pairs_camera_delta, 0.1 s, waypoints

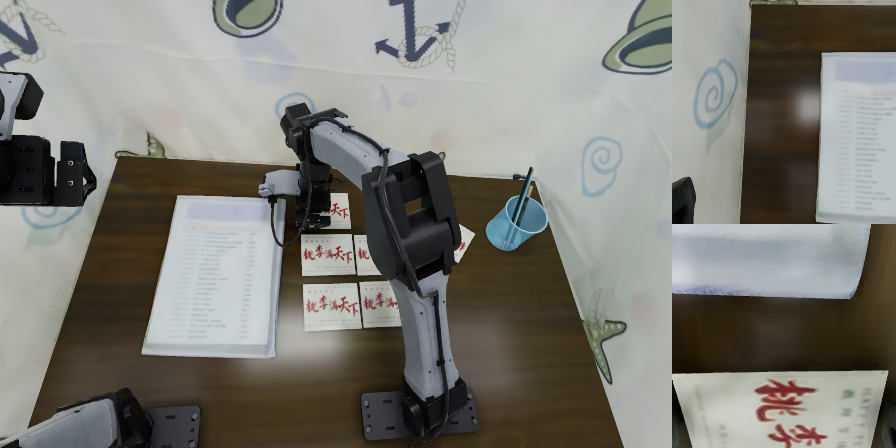R -54 -34 804, -12 47 88, -5 -88 46, 98. L -344 -51 436, -15 1 99, 99 0 15, 98. Camera 706, 12 -47 -87

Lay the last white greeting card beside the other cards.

R: position x=+56 y=-13 z=-31 rotation rx=+2.0 ry=+2.6 rz=+6.8 grip=+1 | L: position x=+0 y=+0 z=+0
